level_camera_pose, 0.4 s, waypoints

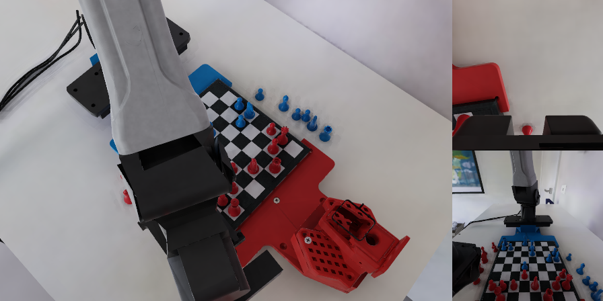R -64 533 163, 0 100 0, -80 0 -61, 5. Camera 560, 0 89 45, 100 0 0
R484633291500600500420500439005

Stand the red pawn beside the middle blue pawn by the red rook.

R485633291500600499421499439000
